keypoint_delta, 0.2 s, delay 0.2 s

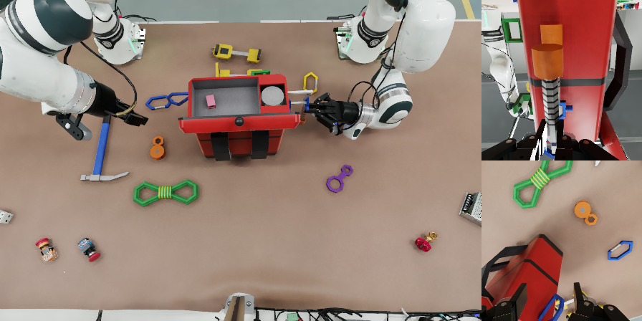R -294 683 375, 29 93 22, -78 10 62, 58. L 212 844 483, -95 -30 -4, 5 -1 -100, 16. Camera 1039, -2 94 33, 100 2 0

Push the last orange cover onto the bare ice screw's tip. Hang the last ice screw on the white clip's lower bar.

R500500500503499498496500503 L485498499495515517497515485
